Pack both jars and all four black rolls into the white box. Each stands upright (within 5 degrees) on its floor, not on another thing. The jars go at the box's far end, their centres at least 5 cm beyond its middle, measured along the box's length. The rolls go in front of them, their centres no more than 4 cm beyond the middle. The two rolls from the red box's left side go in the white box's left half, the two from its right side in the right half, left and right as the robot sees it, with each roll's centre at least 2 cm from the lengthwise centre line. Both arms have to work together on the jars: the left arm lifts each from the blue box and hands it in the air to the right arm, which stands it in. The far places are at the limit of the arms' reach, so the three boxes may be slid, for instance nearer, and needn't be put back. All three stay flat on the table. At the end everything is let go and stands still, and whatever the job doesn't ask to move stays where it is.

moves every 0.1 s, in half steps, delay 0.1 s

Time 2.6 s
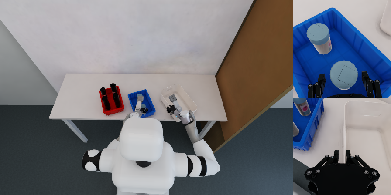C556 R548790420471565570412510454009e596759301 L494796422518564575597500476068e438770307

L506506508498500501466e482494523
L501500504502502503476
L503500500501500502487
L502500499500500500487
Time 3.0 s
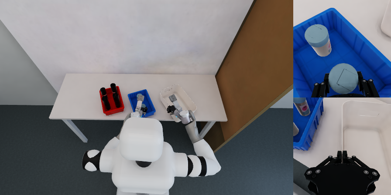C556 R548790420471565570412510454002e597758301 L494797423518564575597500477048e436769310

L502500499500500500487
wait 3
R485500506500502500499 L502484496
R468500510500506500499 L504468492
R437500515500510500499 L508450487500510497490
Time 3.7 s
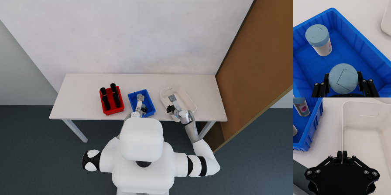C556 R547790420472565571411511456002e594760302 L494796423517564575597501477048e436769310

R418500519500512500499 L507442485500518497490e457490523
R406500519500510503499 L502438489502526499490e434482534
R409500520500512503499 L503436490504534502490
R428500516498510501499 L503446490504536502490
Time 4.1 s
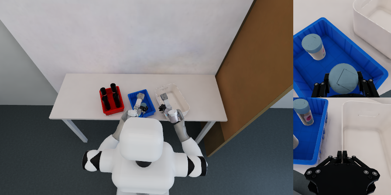C556 R532790424480565574407511464002e580766307 L497786419530565570592499462048e428766314

R440500513497506502499e452506526 L500454493503538500490
R471498508498502501531e484498519 L498464494501538502490e406440554
R490496502500500500531 L496466498502538503490e407428555
R497500500500500500524 L497468500504538502490
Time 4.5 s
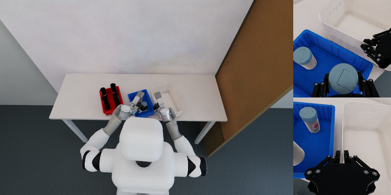C556 R523789426482565574406510468018e571768311 L498778416549564559578499438048e412757323

R497500500500500500506 L496474498501538502490
R500482490500496500500 L494478499502538503490
R501464480500492500500e532490504 L496476501504538502490
R497452475501474502507e580470513 L496478501501536502490
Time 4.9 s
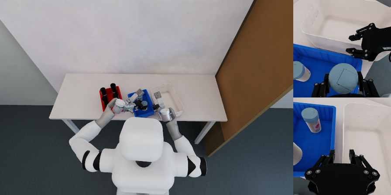C556 R523787425481565573406510466032e573766311 L499773414564564543557499418048e400744331

R494448475502458503507 L496478501501536502490
R497454478505452504511 L497478502501538502490
R495464482505450504508 L497480502501538502490
R494476485501448502511 L495482503503536500490
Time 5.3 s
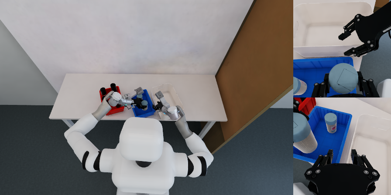C556 R520779419456563565420506440042e592758314 L500769412573564523531499405048e397733338

R496480491501450502508 L497482502503534500490
R497482492500452503511 L500484500501532502490
R496486491500452503507 L501484502501530502490
R495486493500450503510 L502488503500522500490
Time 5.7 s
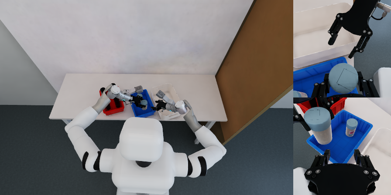C556 R517774415433560543448504415055e604744320 L499766411577564505506500400048e399727344

R494488495498450504507 L502490503500516500490
R494486499498454504510 L501494502500510500490
R490488497498456504507 L500496503
R494490499497466502507 Le495486503
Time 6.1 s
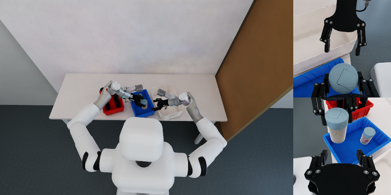C556 R514772412420558515482501402067e603737329 L499764411577564497496500400048e402724348

R497492502498476501500 Le494484502
R498496504500490500500
R501498504e501484509
Re505486504
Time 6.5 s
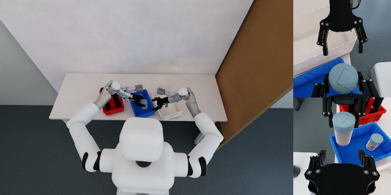C556 R513771412418557503496500400072e600734335 L499764411577564497496500400048e402723348

hold
hold
hold
hold
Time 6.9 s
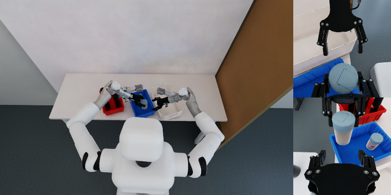C556 R514771412418558503496500400072e600733336 L499764411577564497496500400048e402723348

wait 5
R482504503
R466506504
R442508504
R430510505
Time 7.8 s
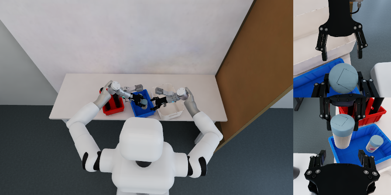C556 R509772413418557504496500400072e598733337 L499764411577564497496500400048e401722349

R436508503
R454506501e479494519
R477502502500500500461e494488512
R490502500500498500461
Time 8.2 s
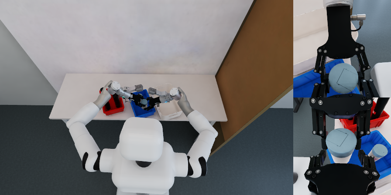C556 R498773413418557503496500400066e593734341 L499764411577564497496500400048e401722349

R497500500500498500472
R498500501500500500488
R500500500500500500488
R499500498500500500488
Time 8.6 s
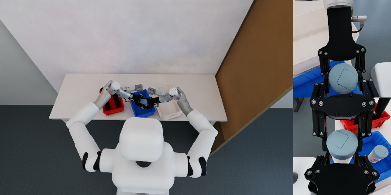C556 R498773413418557503497500400045e592733342 L499764412577564497496500400048e401722348

L502498499500500500521
L499498498500500500521
L499498498500500500516
hold
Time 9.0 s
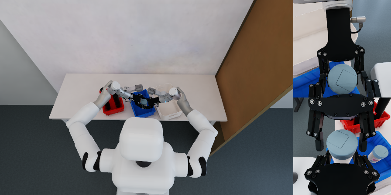C556 R498773413418557503497500400045e593733342 L499764411577564497496500400066e401722348

R520490501 L482488505500494500500
R539482504500502500490 L464476508500490500500
R571474535500518500490 L457484518502474499500
R589470560500530500490 L458496524502458499500
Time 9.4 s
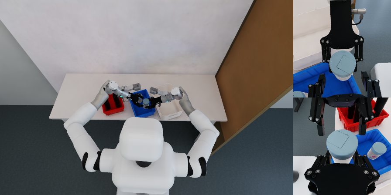C556 R503771414418557505494500400045e595733340 L495761413577564502502500400067e398722346

R581486587502542499490 L468518520500452500500
R558502603503550500490 L478526521498450501500
R545514605500552503490 L488534518498452501500
R541518603498550501490 L492536520500452500500
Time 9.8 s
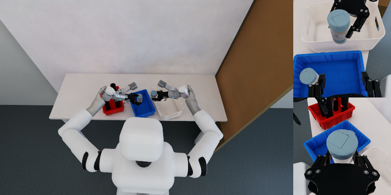C556 R518769433424557530464501407045e598732338 L489764419571564529537501407067e392726338

R540536602498550501490 L494538519499450498500
R537552598498548501490 L497538517499450498500
R525592563498532501490 L497538517499452498500
R510614532498516501490 L498538518499452498500
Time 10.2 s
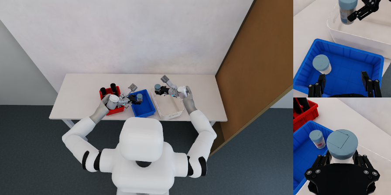C556 R525778453438557554435501424045e591737341 L486771425555564553569501427067e395738332

R506604508496506501490 L499538520499450498500
R503578498 L501538519498450497500e567564487
R502536499 L500536517498452497500e569554491
R500516497 L497536520499454498500
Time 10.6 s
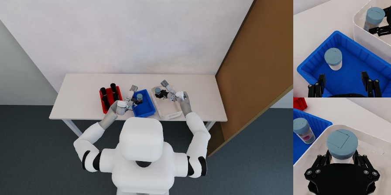C556 R527794456441557556431500428045e584741342 L484778430532564570590501457067e407751329

L501530512499466498500
L501522509499476498500
L499510506499488498500
L501506502
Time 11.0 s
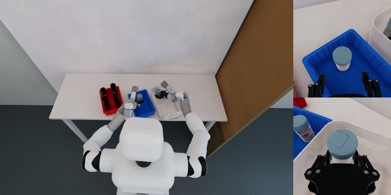C556 R527796456441558556431500427045e584741342 L484783433517564575598500478067e418758328

hold
hold
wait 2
R500512500 L502508510
R500524500 L505518521
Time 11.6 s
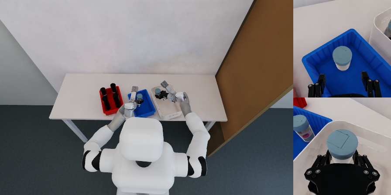C556 R527796456440557556431500427045e584741342 L484784434516564575598500479067e419758328

R502538496 L509532540
R501546494 L514544554
R501542494 L513546557
R501534494 L511542554
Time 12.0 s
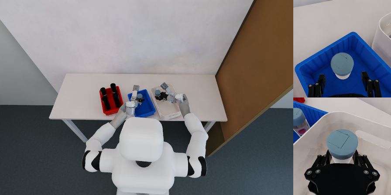C556 R527802456440557556431500427045e581742342 L486790442517564575598499479067e422756332

R502520499500502500514 L507534541
R500514497500502500514 L505526531
R500506497500500500511 L504514517501500502467
R500504497 L503504508501500502467
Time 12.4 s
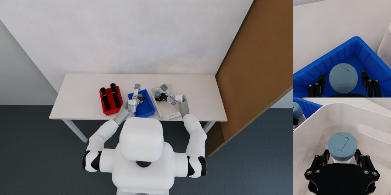C556 R527805455441557557431500428056e580743342 L487797449516564575598500479063e426754337

R502504499 L501500502501500502477
R502504499 L501500502500500500486
L501500502500500500486
L500500500500500500486
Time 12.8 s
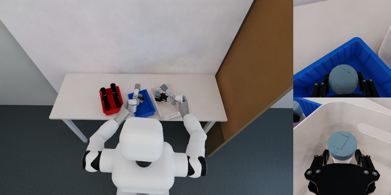C556 R527805455441557557431500428057e580743342 L488797450516564575598500479049e427754338

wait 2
R505486494 L501482494
R511470488 L503462490
R520446483 L509430474500512500490
R523430481 L511408460500524500490
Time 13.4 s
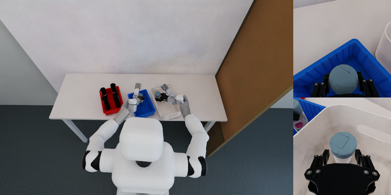C556 R528802453441558556431500427057e584743340 L489792448517565574597500477049e425753337

R522416472501496502500 L512414458503536500490
R516412464501492502500 L513432456504544499490
R507416454502484499500 L508454455503548500490
R496422446502478499500 L507466458501548502490
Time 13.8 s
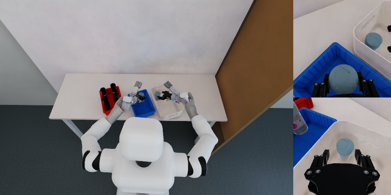C556 R532786447438558553434499424057e595740335 L493778438538564567587499451049e413748337

R479442439503470500506 L504472463501546504490
R464462435501464502506 L504476463502548503490
R457478432500460500507 L505476465503548500490
R460478435502460499500 L502480464501546502490
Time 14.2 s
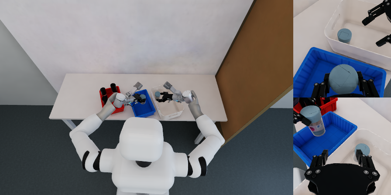C556 R526777433427557538454499411063e601736333 L496772429559564549564499423049e401737339

R461478437502462499505 L503480466501546502490
R462478439502462499500 L503480466501546502490
R465480444502464499500 L504480468502546503490
R467482450502468499500 L506480467501546502490
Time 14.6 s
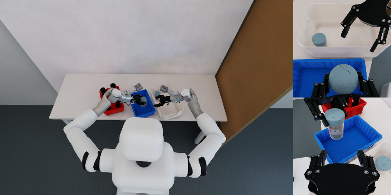C556 R518773420420557516480500402068e602733334 L498769420573564526534499406049e397727343

R474486462500476500500 L505480469501544502490
R479490471501482502500 L507480471501542502490
R491494487501492502500 L505484479501530502490
R498498497 L504488488500520500490
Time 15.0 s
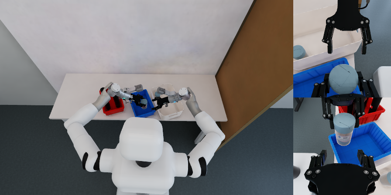C556 R514771412418557503496500400068e601731336 L499765413577564502503500400049e399721347

L503496493500510500490
Re503488505
Re503488505
R501496502
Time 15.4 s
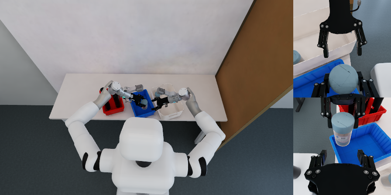C556 R513771412418557503496499400068e601731336 L500764411577564497496500400049e401720349

R500496503
hold
hold
hold
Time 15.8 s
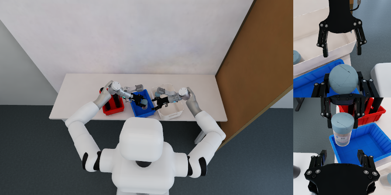C556 R513771412418557503496500400068e601730337 L500764411577564497496500400049e401720349

hold
hold
R484504501
R468506503
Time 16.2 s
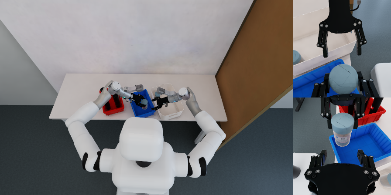C556 R513771412418557503496500400068e601730337 L500764411577564497496500400049e401720349

R442508501
R430510505
R438508502
R454506501
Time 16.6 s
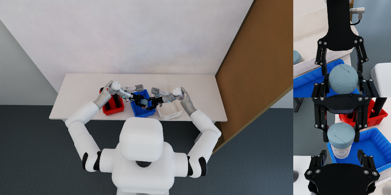C556 R502772413418557503496500400068e596732340 L500764411577564497496500400049e401720349

R476502500499500498464
R489500498499498498464e499490508
R498500501502500499475e503490505
R500500500502500499488
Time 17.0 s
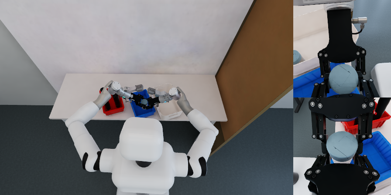C556 R498773413418557503496500400045e593732342 L500764411577564497497500400049e401720349

R500500500500500500488
R500500500500500500488
hold
L498498501500500500520
